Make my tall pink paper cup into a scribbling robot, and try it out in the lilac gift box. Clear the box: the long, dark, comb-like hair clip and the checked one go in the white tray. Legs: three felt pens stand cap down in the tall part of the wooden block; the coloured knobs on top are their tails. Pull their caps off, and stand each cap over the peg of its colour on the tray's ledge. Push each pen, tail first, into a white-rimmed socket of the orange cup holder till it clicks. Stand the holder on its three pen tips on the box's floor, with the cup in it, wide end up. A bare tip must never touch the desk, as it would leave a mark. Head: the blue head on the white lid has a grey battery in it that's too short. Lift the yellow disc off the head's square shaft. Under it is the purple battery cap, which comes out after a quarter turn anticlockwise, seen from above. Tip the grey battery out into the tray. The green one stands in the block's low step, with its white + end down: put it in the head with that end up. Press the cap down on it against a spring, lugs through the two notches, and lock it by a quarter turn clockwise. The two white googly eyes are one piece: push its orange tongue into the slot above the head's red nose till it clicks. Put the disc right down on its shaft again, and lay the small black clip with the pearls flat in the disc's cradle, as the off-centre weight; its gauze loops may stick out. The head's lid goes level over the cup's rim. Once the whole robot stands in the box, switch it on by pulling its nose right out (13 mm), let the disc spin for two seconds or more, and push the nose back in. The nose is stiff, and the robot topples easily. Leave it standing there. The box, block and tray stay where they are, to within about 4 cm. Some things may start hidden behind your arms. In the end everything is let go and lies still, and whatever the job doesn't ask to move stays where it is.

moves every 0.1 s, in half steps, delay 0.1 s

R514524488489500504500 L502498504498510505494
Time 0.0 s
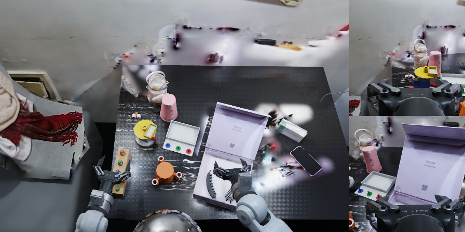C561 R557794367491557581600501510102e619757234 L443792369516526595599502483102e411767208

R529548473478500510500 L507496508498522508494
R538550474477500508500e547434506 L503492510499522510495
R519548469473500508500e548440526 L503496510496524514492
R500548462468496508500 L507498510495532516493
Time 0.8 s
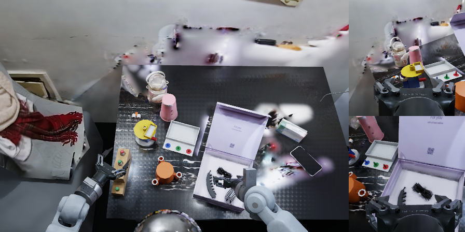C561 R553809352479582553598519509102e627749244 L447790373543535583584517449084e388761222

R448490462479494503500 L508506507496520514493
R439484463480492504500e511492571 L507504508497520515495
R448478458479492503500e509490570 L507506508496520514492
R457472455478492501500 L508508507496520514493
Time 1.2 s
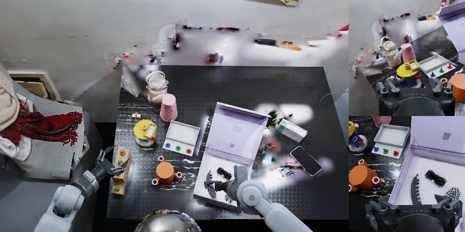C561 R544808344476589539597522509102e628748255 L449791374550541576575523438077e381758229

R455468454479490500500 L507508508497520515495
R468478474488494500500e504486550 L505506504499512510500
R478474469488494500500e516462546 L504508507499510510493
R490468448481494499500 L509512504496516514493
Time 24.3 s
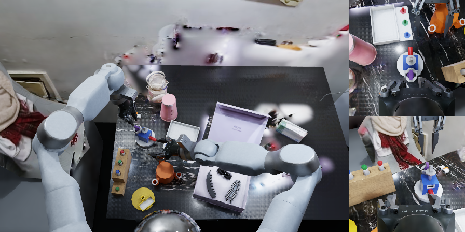C561 R478816390425557535545505589073e599722329 L457806413523597489459499409027e413697342

R512516548511498512500
R504512537510498510500
R503510530509498509500
R501506522507498508500
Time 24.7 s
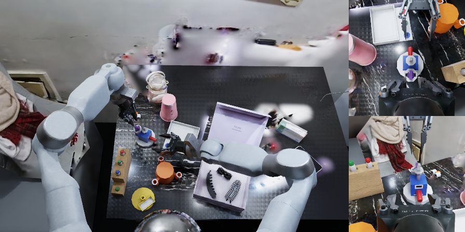C561 R480820397421548537543501590073e598728328 L457806413523597489459499409027e413697342

R502504520506498506500
R500502516505498504500
R500502516505498504500 Le507488501
R498500517506498506500 Le508488502
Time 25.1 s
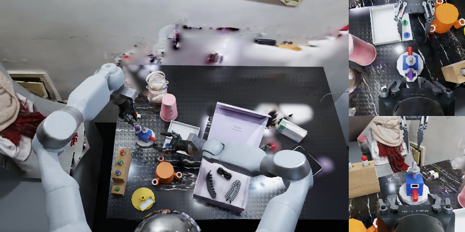C561 R480821400419545537542500591073e597731328 L457806413523597489459499409027e413697342

R500502516506500506500
R499500510
R496496505
R495492503
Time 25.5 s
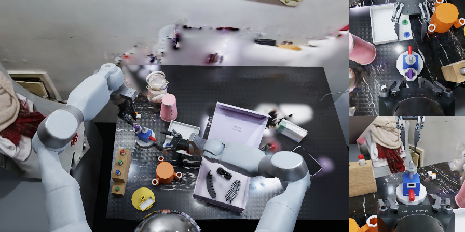C561 R481822402418543538542499591073e596733328 L457806413523597489459499409027e414695343

R495492503
R498496501
R498496501
R498496501
R498496501
R498496501
hold
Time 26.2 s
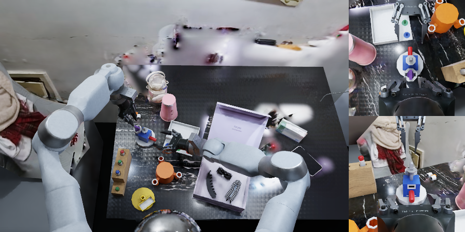C561 R481822402418542538542499591073e595733329 L457806413523597489459499409027e414695343

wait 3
R486504508
R471508514499498498500
R461514517
R467516518
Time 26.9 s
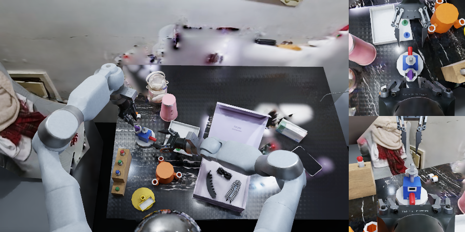C561 R477822404417542537541499591073e592734330 L457806413523597489459499409027e414695343

R474518514
R479516511
R482512510
R486510508
